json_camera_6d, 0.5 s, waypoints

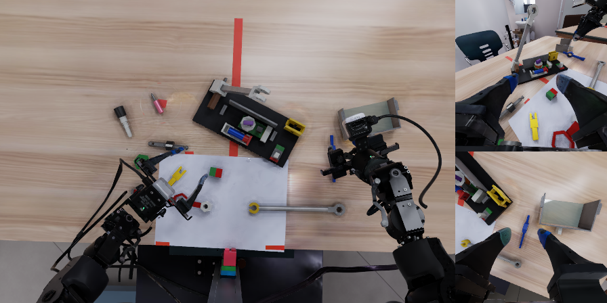R 247 -13 1121, -23 -33 91, 94 -33 11, 48. L -74 25 1101, 73 -66 18, 67 75 3, 69. Camera 1209, 0 -7 -100
{"right": {"position": [0.247, -0.013, 1.121], "rotation": [-0.268, -0.882, -0.388, 0.936, -0.334, 0.113], "gripper": 0.048}, "left": {"position": [-0.074, 0.025, 1.101], "rotation": [0.153, -0.096, -0.984, 0.666, 0.745, 0.031], "gripper": 0.069}}

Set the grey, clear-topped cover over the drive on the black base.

{"right": {"position": [0.269, -0.039, 1.125], "rotation": [-0.212, -0.968, -0.136, 0.975, -0.219, 0.039], "gripper": 0.048}, "left": {"position": [-0.088, 0.051, 1.099], "rotation": [0.018, -0.067, -0.998, 0.582, 0.812, -0.044], "gripper": 0.070}}
